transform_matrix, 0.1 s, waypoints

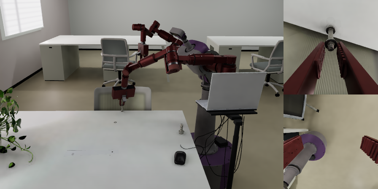R 289 -415 283, 2 3 -100, -5 -100 -3, 92. L 589 -61 65, 1 -38 -92, 100 2 1, 18. Camera 1087 1738 816, -32 -88 -34, -94 34 0
right matrix: 0.999 -0.047 0.021 0.289 -0.047 -0.998 0.033 -0.415 0.019 -0.034 -0.999 0.283; gripper: 0.092
left matrix: -0.011 1.000 0.014 0.589 0.923 0.016 -0.385 -0.061 -0.385 0.009 -0.923 0.065; gripper: 0.018

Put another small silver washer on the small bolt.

right matrix: 0.999 -0.046 0.021 0.289 -0.047 -0.998 0.032 -0.415 0.019 -0.033 -0.999 0.283
left matrix: -0.015 1.000 0.014 0.588 0.961 0.018 -0.276 -0.061 -0.276 0.009 -0.961 0.041; gripper: 0.004
